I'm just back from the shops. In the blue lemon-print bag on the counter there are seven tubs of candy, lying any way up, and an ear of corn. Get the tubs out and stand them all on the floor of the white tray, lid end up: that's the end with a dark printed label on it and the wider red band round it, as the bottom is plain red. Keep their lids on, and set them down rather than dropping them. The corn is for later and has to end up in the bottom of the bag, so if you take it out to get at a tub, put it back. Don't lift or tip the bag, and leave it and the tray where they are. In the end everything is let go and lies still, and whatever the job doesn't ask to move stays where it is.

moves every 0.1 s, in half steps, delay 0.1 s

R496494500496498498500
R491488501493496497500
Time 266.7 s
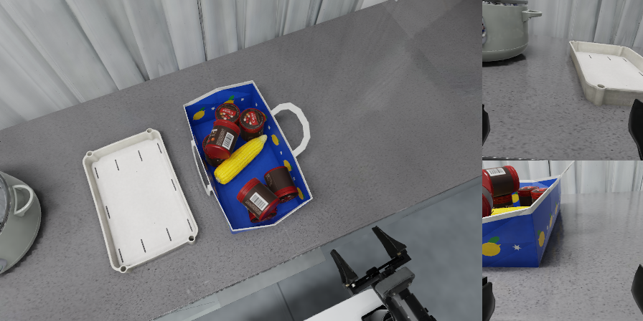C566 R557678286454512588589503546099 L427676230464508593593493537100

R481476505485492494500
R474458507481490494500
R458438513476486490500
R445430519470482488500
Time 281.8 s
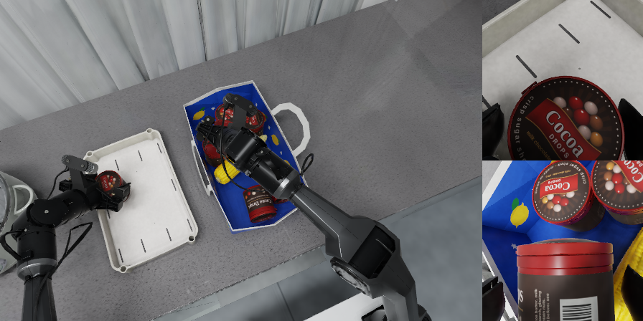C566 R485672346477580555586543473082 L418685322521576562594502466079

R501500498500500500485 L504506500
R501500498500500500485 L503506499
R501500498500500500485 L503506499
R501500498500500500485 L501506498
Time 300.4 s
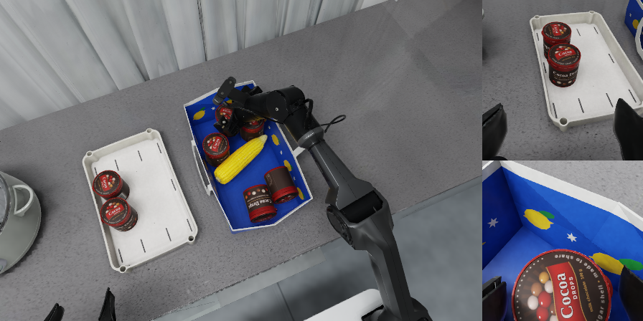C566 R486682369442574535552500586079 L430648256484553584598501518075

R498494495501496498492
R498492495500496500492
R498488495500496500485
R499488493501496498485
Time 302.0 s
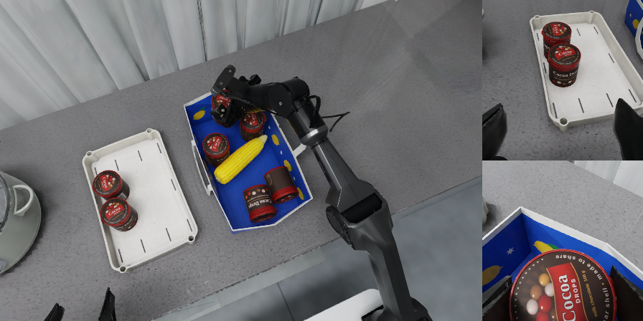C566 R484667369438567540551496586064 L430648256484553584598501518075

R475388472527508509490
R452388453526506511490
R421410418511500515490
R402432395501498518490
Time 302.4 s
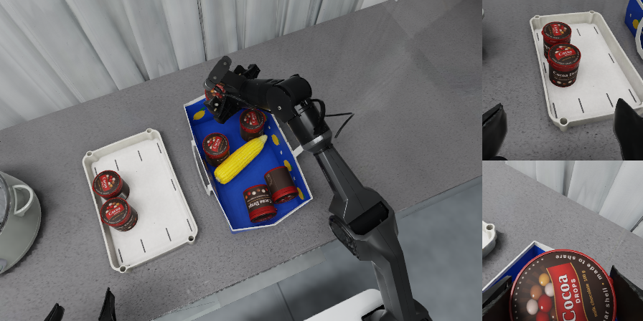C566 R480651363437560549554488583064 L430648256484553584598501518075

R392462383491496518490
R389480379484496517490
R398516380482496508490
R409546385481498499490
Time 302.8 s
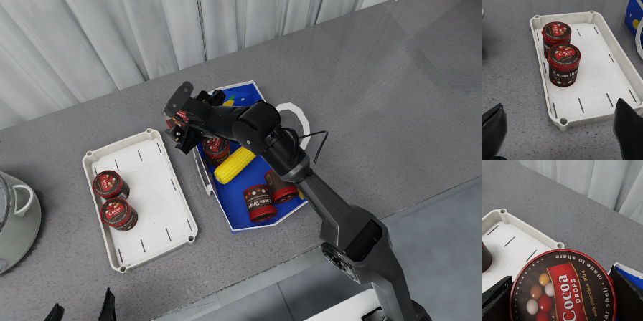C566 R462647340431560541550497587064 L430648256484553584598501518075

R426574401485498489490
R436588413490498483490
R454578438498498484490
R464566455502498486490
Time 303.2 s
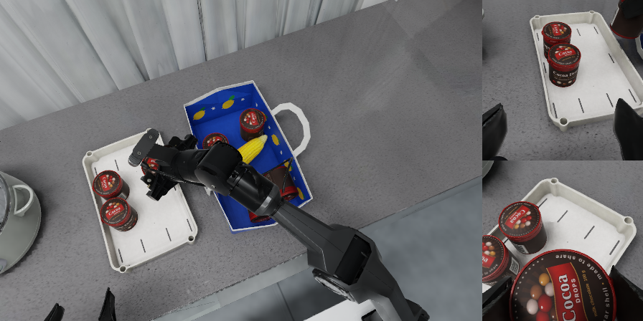C566 R450659320436570531546503589064 L430648256484553584598501518075

R478548476504500491490
R485530489504502495490
R490514503
R491504511506502502490
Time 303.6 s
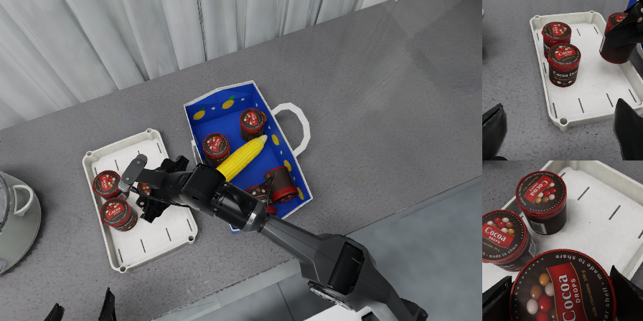C566 R447667313440575528544502590064 L430648256484553584598501518075

R494502515506502502490
R494502515506502502490
R494500515506502502490
R494500515506502502490
R495498513506502502490
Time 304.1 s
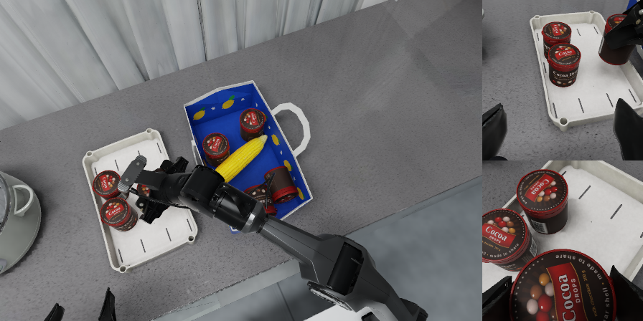C566 R446668313440575528544502590064 L430648256484553584598501518075

R497496512506502502490
R499494508
R498496504
hold
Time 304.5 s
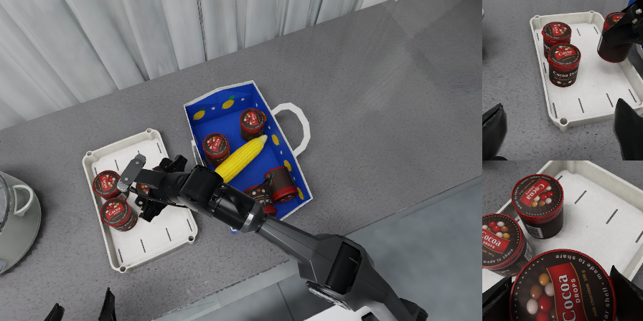C566 R446668314440574530545500589064 L430648256484553584598501518075

hold
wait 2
R501514498
R501526498499500497490
R501550498
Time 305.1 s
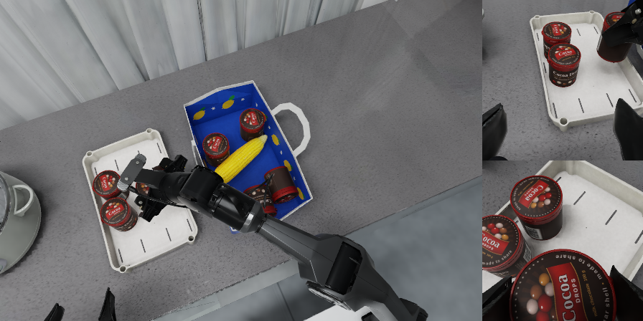C566 R446669314440574531545500589064 L430648256484553584598501518075

R501562498
R500564500
R498558499
R498538499
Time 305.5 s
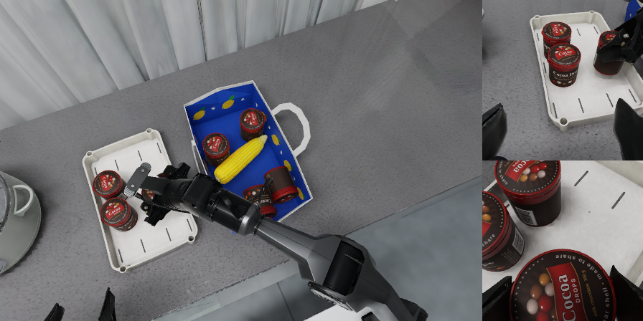C566 R446680315441575530546500589064 L430648256484553584598501518075

R498524499501500503490
R501510498501500503514
R502506496501500503512
R504506495500500500507
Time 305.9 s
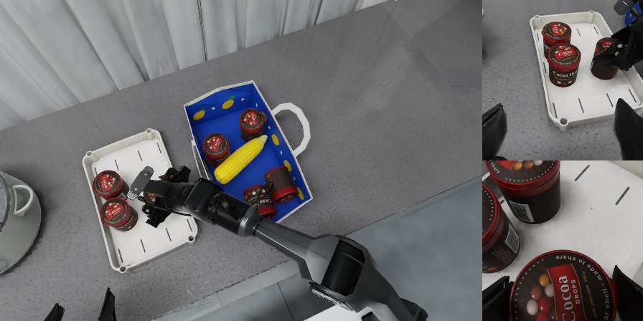C566 R445683315440573531546500589071 L430648256484553584598501518075

R507508494
R507512494
R507512494
R507506492496498494500
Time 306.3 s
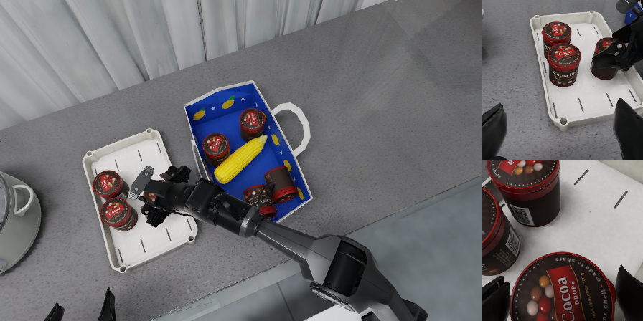C566 R445683315439572532546500589075 L430648256484553584598501518075

R510498491495498491500
R515470491493498497500
R518442492493500506500
R555438499497494497500
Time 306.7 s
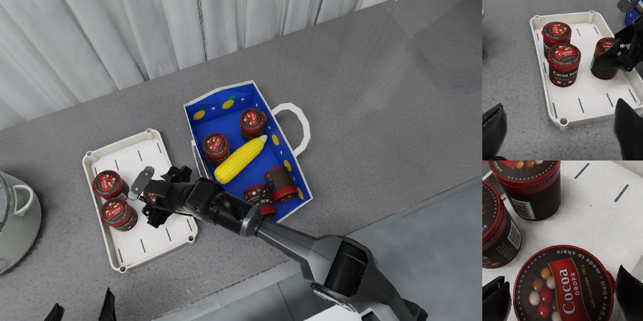C566 R446681314440574530546501589075 L430648256484553584598501518075

R591442505502490486500
R634464511506484470511
R661484514506482459511
R673498515503488456505
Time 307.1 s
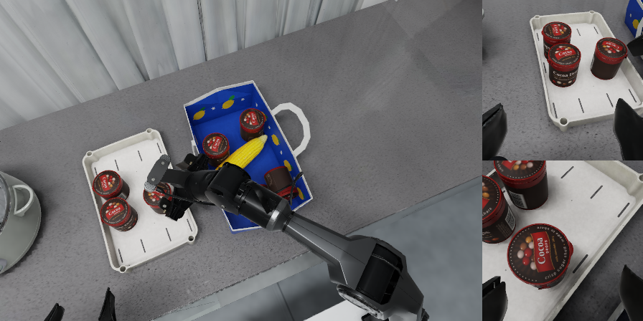C566 R461669316443577530541495591082 L430648256484553584598501518075

R679504512500492457500
R672508512498498462500
R666512512497500464500
R638516511498500469500
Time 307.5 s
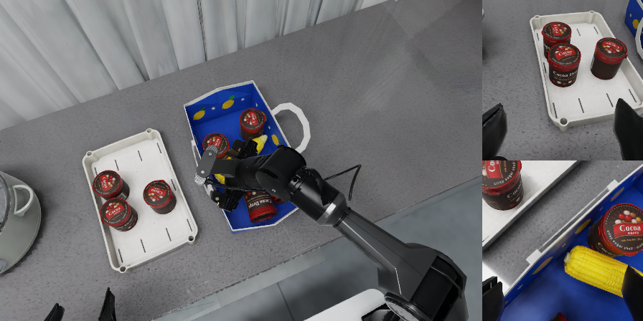C566 R490663318457584531536484592085 L430648256484553584598501518075

R613520509498502473500
R577526508496500479500
R552530504494500483500
R530536501491500485500
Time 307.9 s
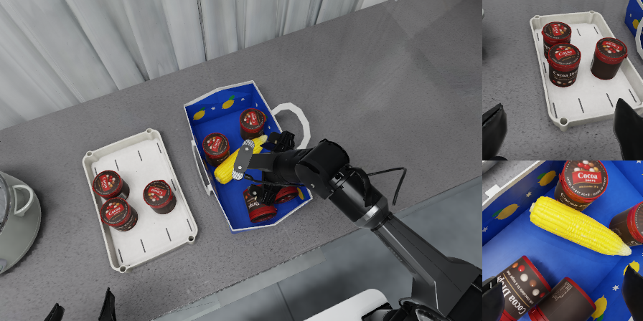C566 R506659321464586536536477590085 L430648256484553584598501518075

R518538499488500487500
R512540498488500487500
R509540499487500488500
R507538499489500489500
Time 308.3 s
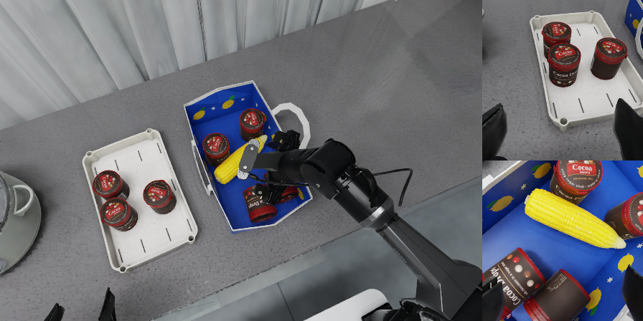C566 R509659321465586537536476590085 L430648256484553584598501518075

R507538499489498489500
R504536500489498491500
R504528502492500493500
R501516498495500496500
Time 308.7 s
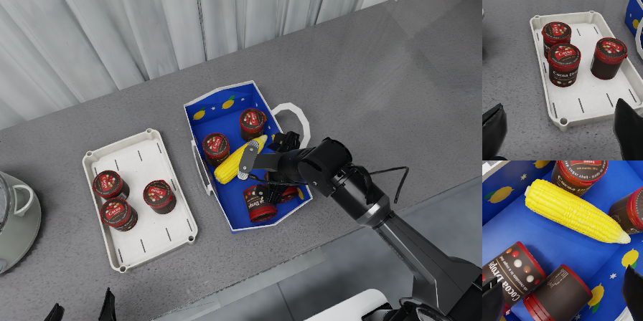C566 R509662321469589534534477591085 L430648256484553584598501518075

R499506497
hold
hold
R504514502499500497495
R506528507500500496495
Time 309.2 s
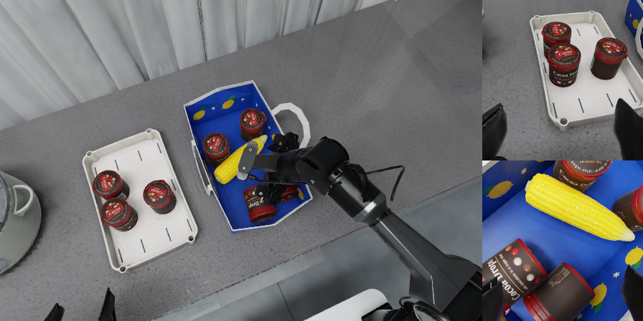C566 R510664321470590533534478591084 L430648256484553584598501518075

R511552511503500493500
R512568518505502493500
R508560516506502496500
R501544513
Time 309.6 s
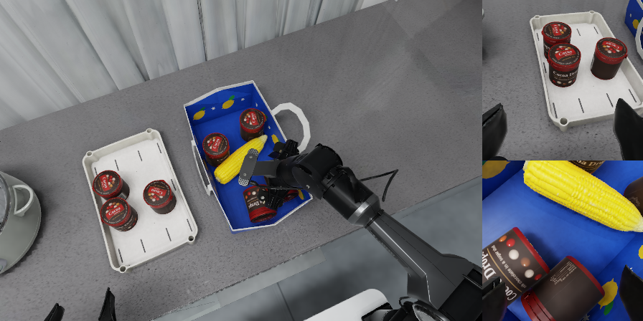C566 R512673321474591531533478592081 L430648256484553584598501518075

R499530513
R498526510
R490512509
R487504505504500502500
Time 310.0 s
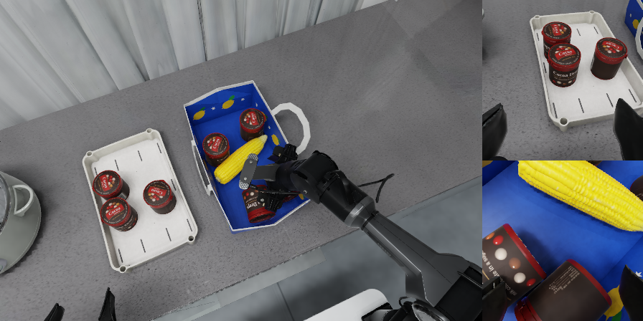C566 R512678322473590533533476591081 L430648256484553584598501518075

R478502500
R469500496
R461500495
R458500492
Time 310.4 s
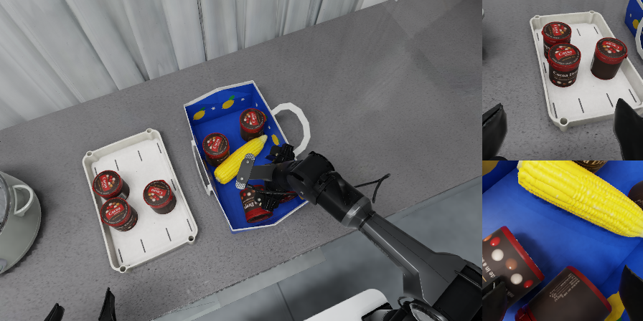C566 R509678322473590535534475591080 L430648256484553584598501518075

R459504490
R461506489
R471508492
R479512494
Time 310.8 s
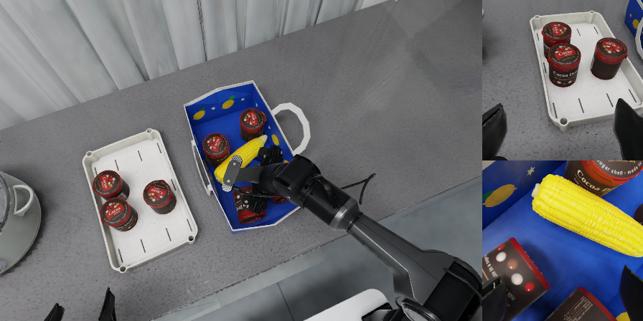C566 R502676321472589535534475591080 L430648256484553584598501518075

R489512495
R497512497
R498504495494502500500
R497498492488504502500
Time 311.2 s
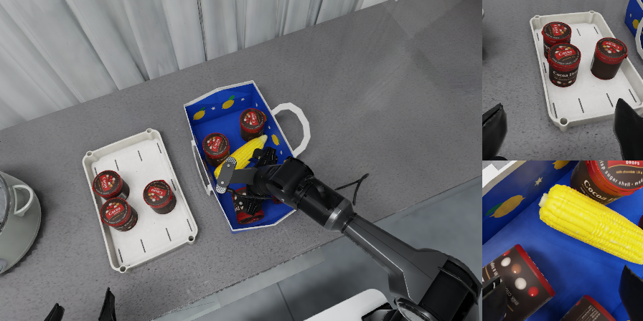C566 R500676320472589535534475591080 L430648256484553584598501518075

R500476494495508502500
R507454499504510500500
R510448502501532509500
R510450502492552520500
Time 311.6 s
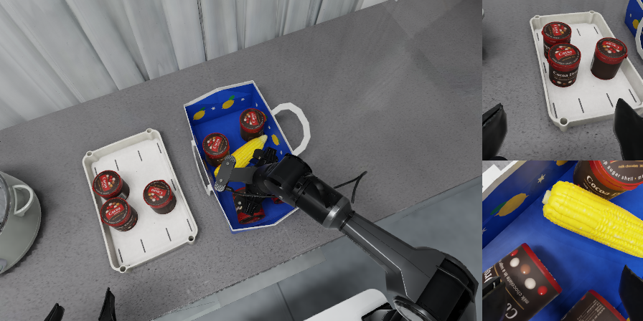C566 R501675319474591533538479590080 L430648256484553584598501518075

R510458497481576531500
R512464496476590538500
R511478494473592534500
R509488493472588532500
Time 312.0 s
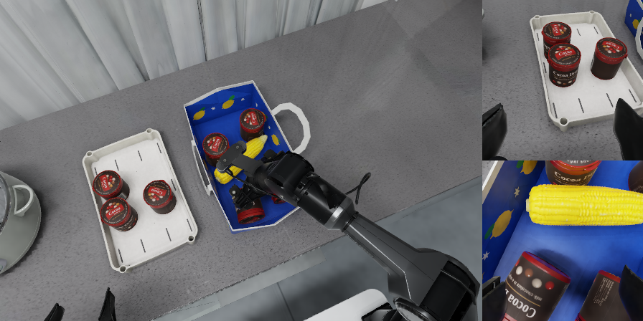C566 R502672318476591532573495568080 L430648256484553584598501518075

R503500493475572524500
R499512491476560521500
R497512492481542514500
R497510492487528510500
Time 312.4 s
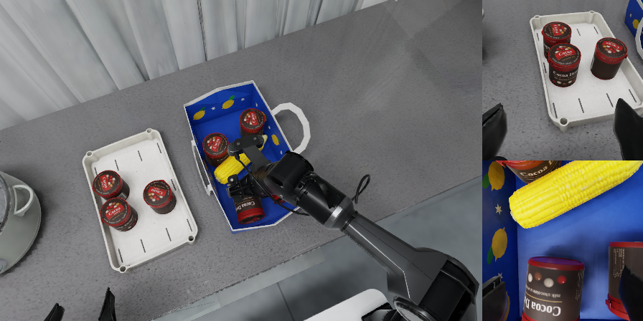C566 R502673317477593529593513533080 L430648256484553584598501518075

R502506496492516503500
R503500499497508501500
hold
R503496499
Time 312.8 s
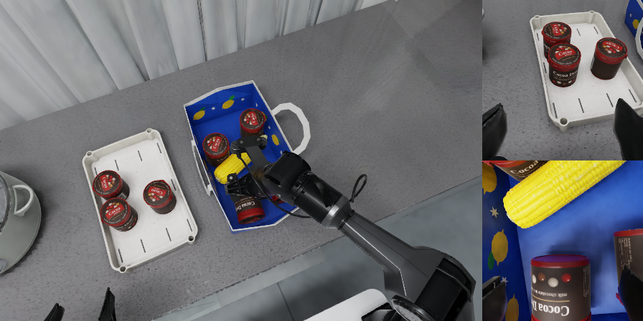C566 R502675316477594527596517524080 L430648256484553584598501518075

R502494501
R503494499
R503494499
R502496501
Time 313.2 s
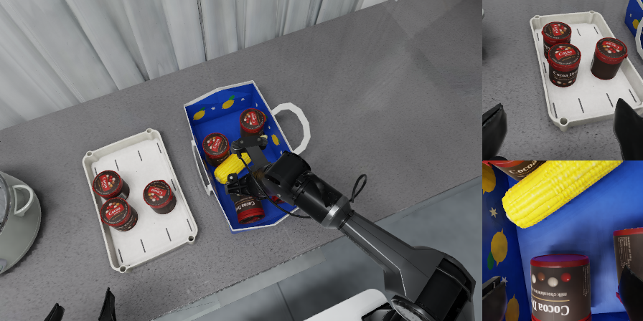C566 R502675316477594527596517523080 L430648256484553584598501518075

R502494501
R502494501
R500496500
R500496500
R500496500
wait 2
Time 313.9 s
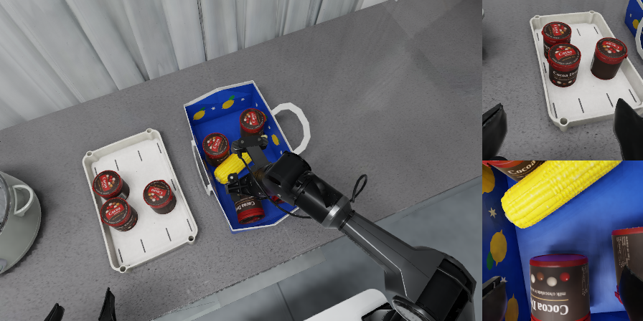C566 R502674316477594527596517523080 L430648256484553584598501518075

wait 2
R494510504499498497500 L509502504496508505500
R490520509497498497500 L519504508493516512500
R484542513493498491500 L539508516485532526500
R479562513491498485500 L554508522480546537500
R485578505488498487500 L571510527475564555500
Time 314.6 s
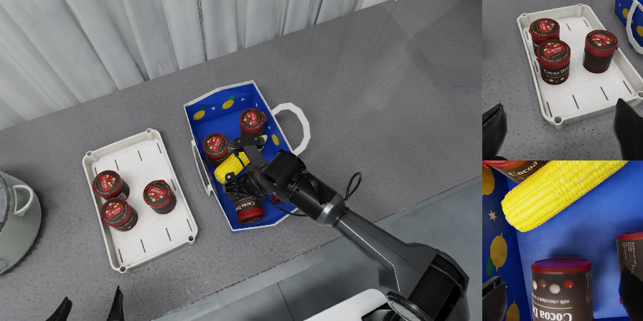C566 R500677317479594526596515523080 L435650258490555583599509507075

R491582494487500490500 L583514530475576567500
R494566493493500495500 L591516531477584577500
R491550494 L591516531479588582500
R493530497 L586510527486588587500
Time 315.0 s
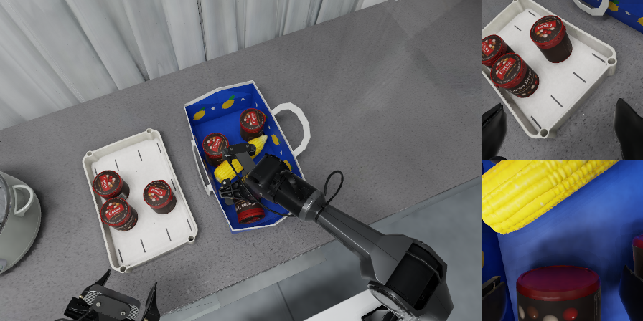C566 R499688317484597521597511523080 L449653264503565576583541462076

R496516498 L583508525490588589500
R501512498497500501492 L578506525495586591500
R501512498497500501492 L574504526499584592500
R501510498497500501485 L567500525504580597500
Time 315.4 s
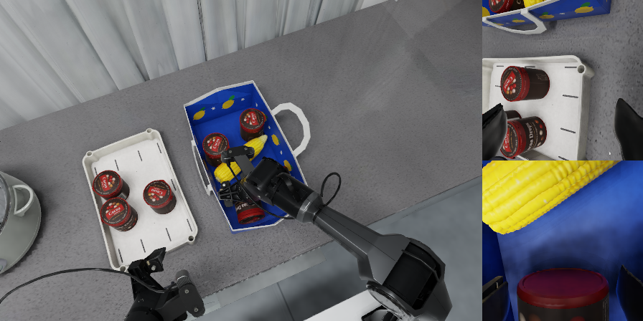C566 R498690316484596521597511524075 L465656270508572569525565429076

R501508498497500501485 L563494526508578598500
R500506500498500499485 L557490525510574601500
R502506501498500499485 L551484527514572603500
R497476503502500505492 L547478528517566606500
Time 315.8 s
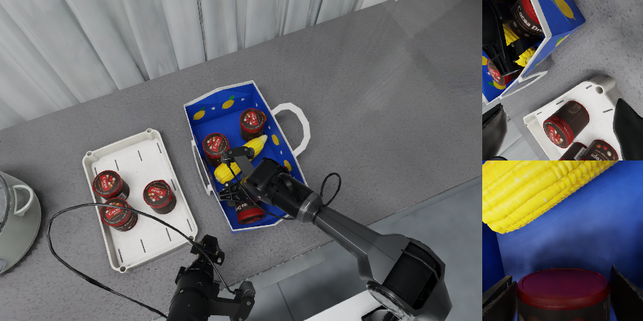C566 R498690316483596521597512523064 L480658276504573569455563436076

R493448508504500510492 L542472530520562610500
R493412517515500515492 L539464531523554613500
R498378527527502518490 L537458532527550615500
R507350531542510524490 L532450533530540612500
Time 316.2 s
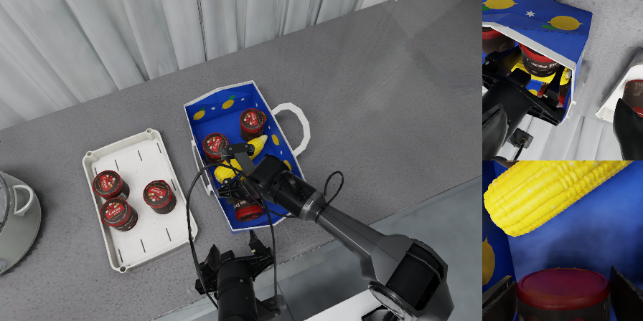C566 R497685317479595523596515524064 L494660282495565576408526472076

R514334534553516528490 L528444533534532607500
R503364519540530536490 L518440529535518590500
R490400504522538541490 L509438525536510575500
R484444498507534535490 L493436517533500552500
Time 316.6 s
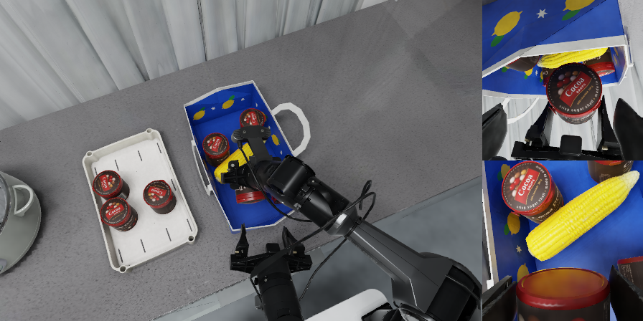C566 R499664321471585544596524516064 L508661288489550586402478501076

R484466498501524529490 L478434511528494537500
R486472503503512519490 L464430505523488522500
R489472506508504512490 L452426500522484515500
R489470506510500508490 L448426496520482510500
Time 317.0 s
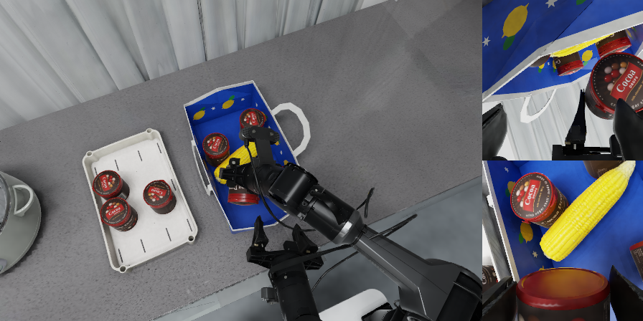C566 R498662319469583547594534502064 L513662291489543589407463506076

R489470506510500508490 L446428495520482510500
R491470507510500508490 L444428494518482509500
R491470507510498506490 L444428494518482509500
R493474508509498506490 L448436494517482507500
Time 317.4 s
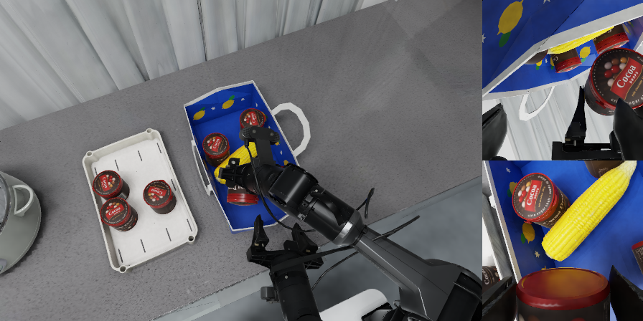C566 R497662319468582547593536502064 L512660291487541590408461505076

R493480506507498505490 L457450493513486505500
R496486505 L469470496507488503500
R498492504 L482488497503492503500
L492500499
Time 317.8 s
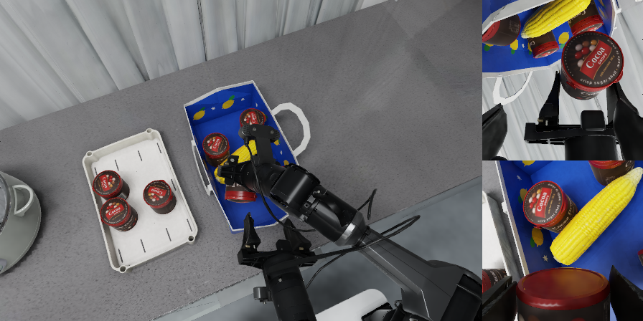C566 R496659320466580549593538503064 L507653291481535592409459497076

hold
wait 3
L494506510498500499500
L486510518
L470520535495498496500
